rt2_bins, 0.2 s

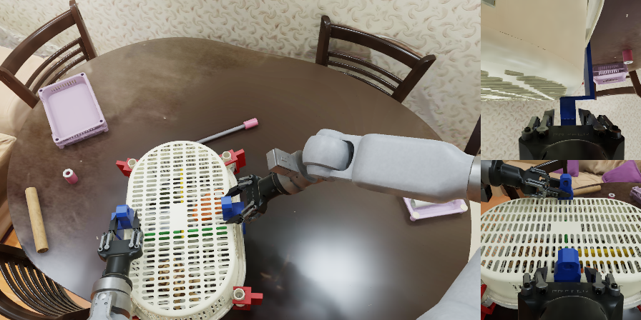R 434 -108 192, 15 69 -70, 98 -21 0, 62. L 491 121 198, 94 -21 -27, 22 98 0, 42. Camera 66 -25 1026, 50 -16 -85, -30 -95 0

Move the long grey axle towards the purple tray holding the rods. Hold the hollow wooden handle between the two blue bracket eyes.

0 127 125 132 128 128 129 98 123 129 129 128 128 128 148
